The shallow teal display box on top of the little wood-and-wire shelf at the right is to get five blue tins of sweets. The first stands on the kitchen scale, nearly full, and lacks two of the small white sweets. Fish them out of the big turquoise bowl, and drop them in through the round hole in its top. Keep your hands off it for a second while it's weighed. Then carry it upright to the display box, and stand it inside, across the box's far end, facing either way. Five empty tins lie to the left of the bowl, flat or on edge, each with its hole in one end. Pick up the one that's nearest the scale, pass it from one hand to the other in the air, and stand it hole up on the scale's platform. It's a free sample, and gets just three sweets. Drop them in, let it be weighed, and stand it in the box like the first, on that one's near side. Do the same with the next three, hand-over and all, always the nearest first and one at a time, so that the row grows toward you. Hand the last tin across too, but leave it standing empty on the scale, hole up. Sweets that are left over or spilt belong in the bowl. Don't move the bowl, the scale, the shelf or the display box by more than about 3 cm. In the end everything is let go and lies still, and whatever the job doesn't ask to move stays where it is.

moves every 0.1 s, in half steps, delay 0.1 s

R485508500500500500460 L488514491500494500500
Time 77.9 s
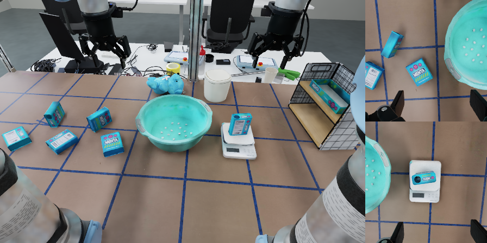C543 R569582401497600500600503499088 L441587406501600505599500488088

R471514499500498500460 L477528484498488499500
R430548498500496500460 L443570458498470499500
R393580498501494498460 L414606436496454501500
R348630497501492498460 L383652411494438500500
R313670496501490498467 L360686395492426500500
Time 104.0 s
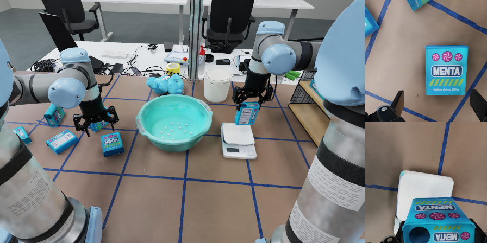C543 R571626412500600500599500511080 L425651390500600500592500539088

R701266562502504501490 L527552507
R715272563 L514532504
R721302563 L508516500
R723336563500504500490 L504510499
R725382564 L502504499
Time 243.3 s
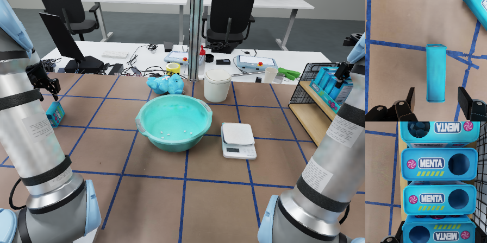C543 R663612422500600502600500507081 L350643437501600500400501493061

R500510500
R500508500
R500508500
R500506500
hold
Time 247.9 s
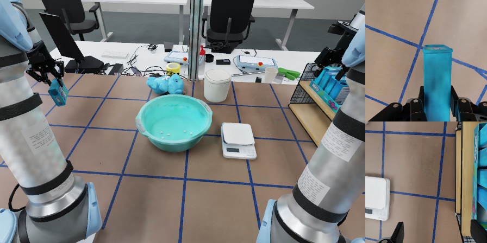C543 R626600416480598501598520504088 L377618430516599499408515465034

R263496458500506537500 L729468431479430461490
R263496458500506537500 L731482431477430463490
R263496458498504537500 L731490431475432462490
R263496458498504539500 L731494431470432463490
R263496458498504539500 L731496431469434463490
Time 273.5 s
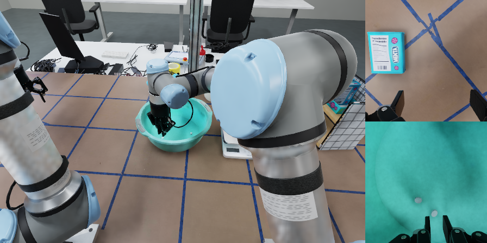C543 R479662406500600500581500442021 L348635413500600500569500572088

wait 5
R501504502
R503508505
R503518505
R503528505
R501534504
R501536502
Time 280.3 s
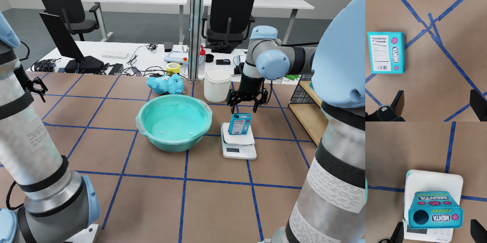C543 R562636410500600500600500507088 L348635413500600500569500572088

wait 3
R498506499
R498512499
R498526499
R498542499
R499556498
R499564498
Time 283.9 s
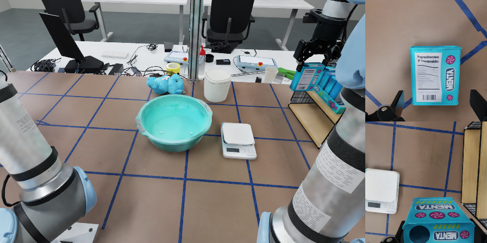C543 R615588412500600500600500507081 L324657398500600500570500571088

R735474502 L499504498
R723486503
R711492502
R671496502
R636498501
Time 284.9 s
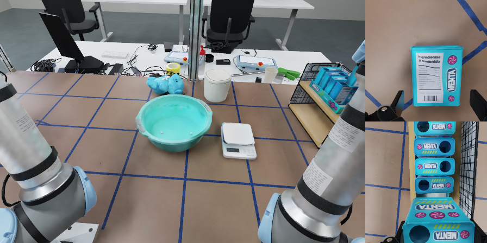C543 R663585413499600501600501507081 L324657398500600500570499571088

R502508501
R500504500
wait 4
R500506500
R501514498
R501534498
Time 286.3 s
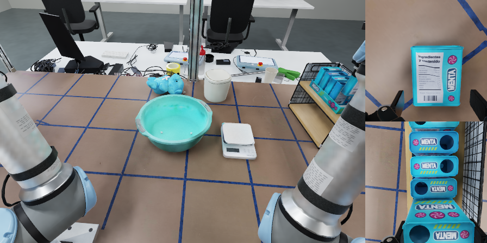C543 R663597413499600501600501507081 L324658398501600500570499571088

R498594499
R498586499
R498570499
R500554500
R500536500
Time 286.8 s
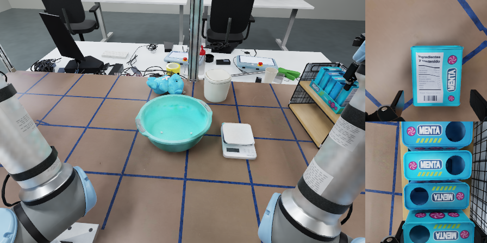C543 R663610412499600501600501507081 L324657398501600500570499571088

R500522500
R500512500
R500506500
hold
hold
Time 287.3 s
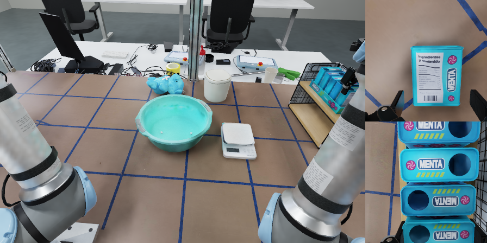C543 R663613412499600501600501507081 L324657398500600500570499571088

hold
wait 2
R500498500501500498514 L501506502
R500498500501500498508 L503512503
R500496500501500498508 L503528503
R498494499501500498508 L503544503
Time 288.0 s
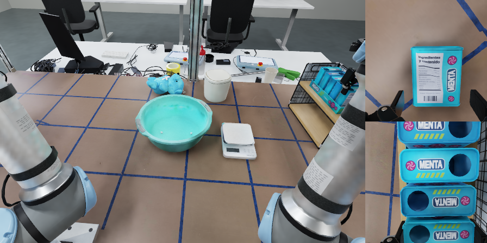C543 R663613412500600501600500507083 L324658398500600501570499571088

R500476500500500500505 L504562501
R500456500 L504574499
R500434500 L504574499
R500416500 L504570499
R500420500 L505554497
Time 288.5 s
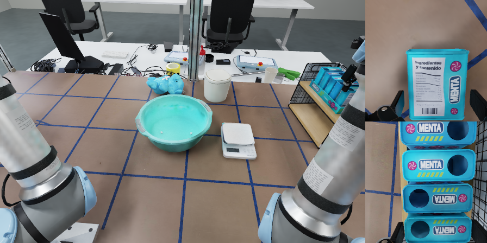C543 R663608412500600501600500507088 L324667399500600501570499571088

R500428500 L503540497
R500448500 L503526497498500499491
R500464500 L502516499498500499491
R500478500 L502508499498500499460
R500486500 L504502499498500499460
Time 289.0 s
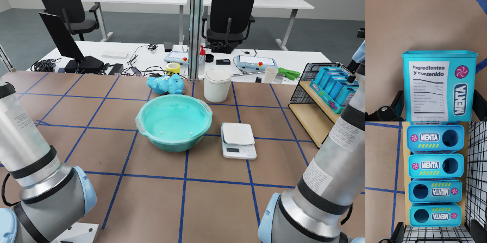C543 R663600412499600501600500507088 L324671399500600500570500571082

R500490500 L502500499498500499460
R500492500 L502502499498500499460
R500494500 L502502499500500500460
R500496500 L502502499500500500460
hold
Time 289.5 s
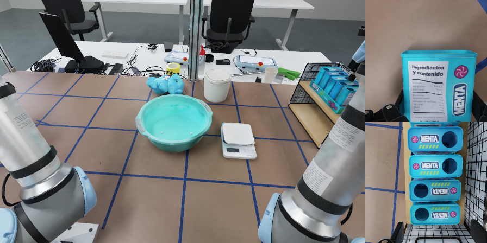C543 R663599412500600501600500507088 L324671399500600500570500571081

hold
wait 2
L502488499
L502472499
L506430500501502498490
L508390500
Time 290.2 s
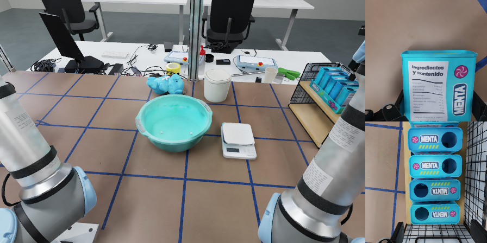C543 R663599412500600501600500507088 L324670398500600500570500571081

R498502499 L535344501500516494490
R496502499 L562310500500528492490
R472502497497510503500 L614290501502550484490
R448500492494516507500 L655280500504566478490
R400498488488532513500 L693300497505582474490
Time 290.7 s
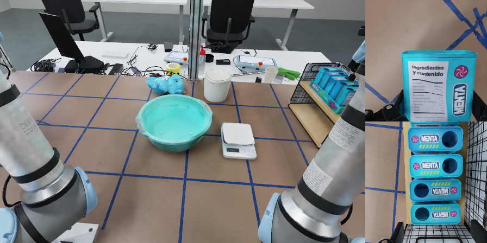C543 R662599412499600501600501506088 L331647398504600500577497563081

R358498483483546518500 L716320495508590471490
R319498479477558523500 L729364495513596468490
R293498476472566526500 L735402494515598467490
R275498473470572527500 L737440495519600466490
R268498471470574529500 L739464495521600466490
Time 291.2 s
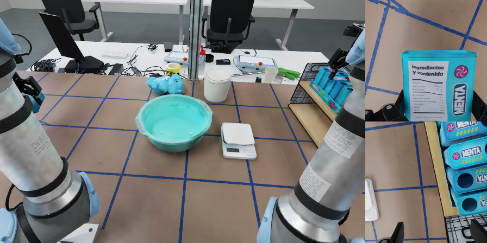C543 R641599410489599493598510482088 L363622398519598499596482522081

R264498470470576529500 L740482493526598465490
R262498470469576531500 L740492493528598466490
R259498471467576531500 L740496493532596465490
R259498471467576531500 L740498493536596466490
R259496471467576531500 L742498494538594465490
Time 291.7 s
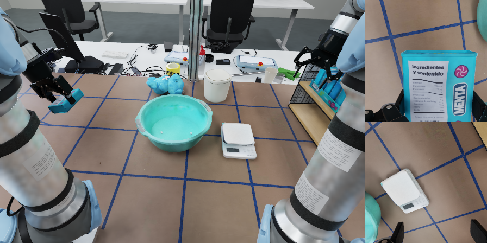C543 R602599406467593486578518440088 L403619398537593498586465464081

R261496472467576531500 L742498494543592464490
R261496472467576531500 L739496495545590464490
R261496472469576531500 L739496495549588463490
R261496474469578531500 L740496493551586464490
R261496474469578531500 L740498493555586465490
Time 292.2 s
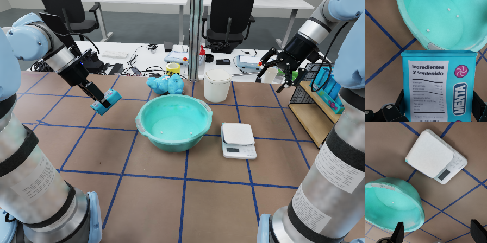C543 R566599402447584489545516412088 L439619398552585497552466422081

R261496474469576531500 L740498493557582463490
R261496474469572531500 L740500493559580464490
R267496473472564528500 L735498494554572467490
R273496473477554523500 L730498493551564470490
R302508474483540518500 L700500493539548477490
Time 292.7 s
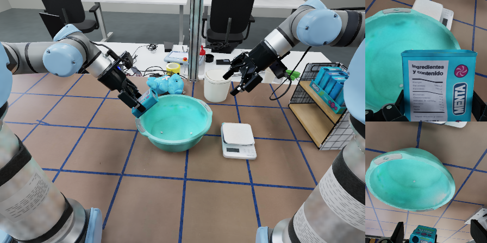C543 R531599399433574500507505400088 L474619397565576497510487401081

R328520477488528513500 L674500492529536483490
R375526481492516508500 L628500495520522489490
R413530485495508505500 L588500496510514492490
R447524490 L554498500505506495490
R470518494 L529500499
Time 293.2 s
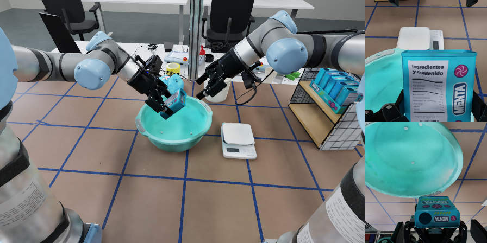C543 R510602396430571504495501400088 L496619396570571496495499400081

R484510498 L515500500
R492506500 L508500502
R496504499 L504500501
hold
hold
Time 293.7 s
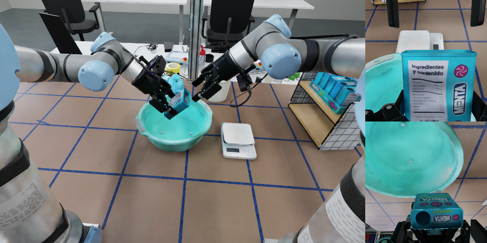C543 R508603396429571504495500400088 L497619396571571496494500400081

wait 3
R496502499501500502500
R490504497
R478514498
R469524500
R459536499
R454544502
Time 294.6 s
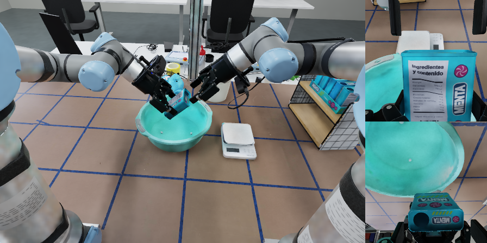C543 R505605395429570504495500400088 L497619396571571496494500400081

R456540501
R462536502
R473526501
R483518502
R491510502502500501491
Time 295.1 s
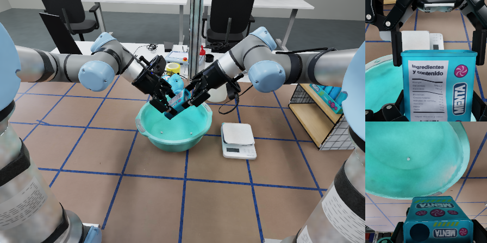C543 R500610396429570504495500400088 L497619396571571496494500400081

R496506501502500501491
R500502500502500501460
R502498501500500500460
R502498501500500500460
R502498501500500500460
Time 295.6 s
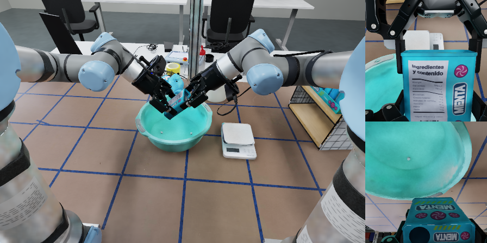C543 R499611396428570504495501400081 L497619396571571496494500400081

R502498501500500500460
hold
L500498500500500500514
L500498500500500500507
L498498499500500500507
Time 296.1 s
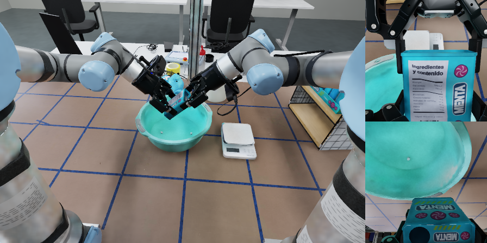C543 R499611396428570504495501400081 L497619396571571496494500400081

L498496501500500500507
L483484502502500501507
R502498501502498501490 L470474502
R518498503508484494490 L436458506502500515500
R535498507511470489490 L405446508501500527500
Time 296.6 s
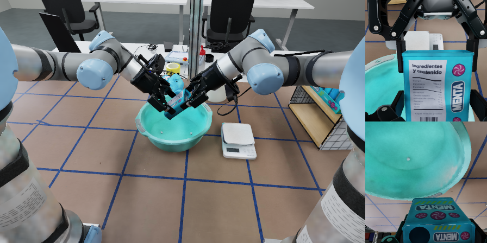C543 R499611396428570504495501400081 L496617396571571496494500400087

R573500515525442476490 L361442509502500554500
R606502522534416466490 L328444510504500578500
R640504527543390456490 L304448512505500597500
R664504531549372449490 L290452512506500611500
R680504533552360444490 L309458511506500603500
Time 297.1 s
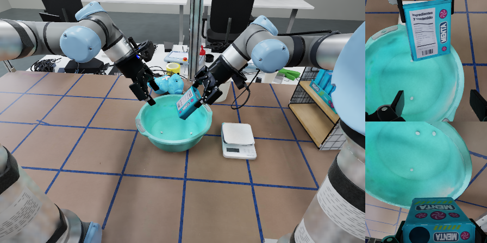C543 R513611399442581492535515407081 L472609398542591497494500400087

R687502535555352442490 L333462507506500593500
R691512538555352440490 L378470507505500568500
R692522541555352440490 L416478505504500549500
R686558541550366445490 L451486504502502530500
R677592543546380450490 L473494501500502516500
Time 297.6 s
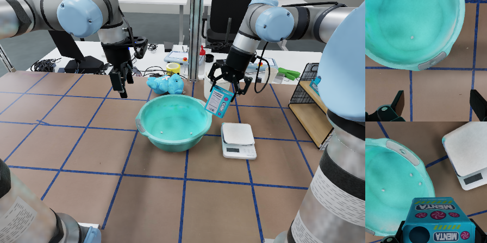C543 R541613405480597489592515464081 L452604399504600500494500400087

R648632535535408462490 L487498501500502508500
R621664528526432472490 L494502500
R582662518515458481490
R553656510507476489490
R530622504503488495490
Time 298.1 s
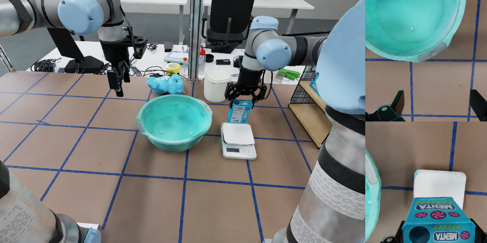C543 R560634410499600500600501505081 L450604399500600500494500400087

R515592500
R507562498
R502542499
R502526499
R501516498
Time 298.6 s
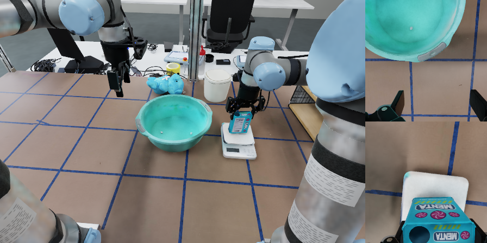C543 R562644410500600501600500507081 L450604399500600500493500400087

R501510498
R501508498
R501506498
R501506498
R500504500
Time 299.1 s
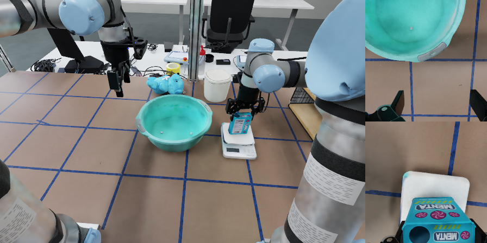C543 R562645410500600501600500507081 L450604399500600500493500400087

hold
hold
hold
hold
hold
R500498500500500500514
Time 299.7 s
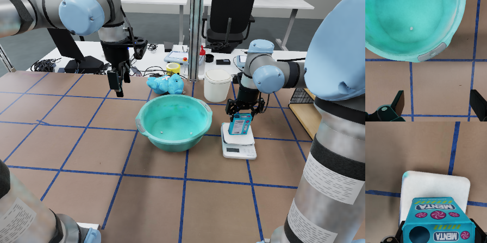C543 R563646410500600501600500507081 L450604399500600500493500400087

R500498500500500500508
R500496500500500500508
R500494500500500500508
R500474500500500500505
R500454500
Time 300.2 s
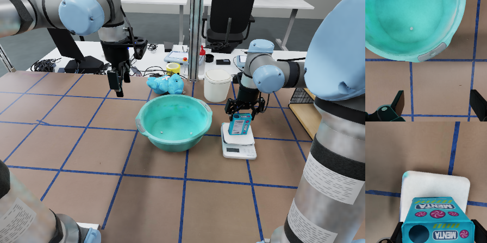C543 R563646410500600500600500507088 L450604399500600500493500400087

R500420500
R500390500
R500374500
R500364500
R501378498
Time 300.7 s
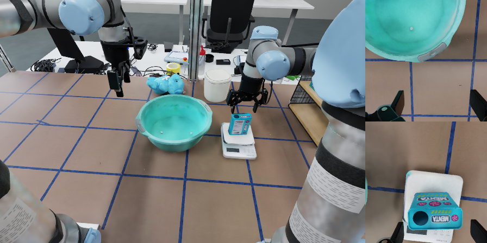C543 R563632410500600500600500507088 L450604399500600500493500400087

R501396498
R501426498
R501452498
R500472500
R500484500
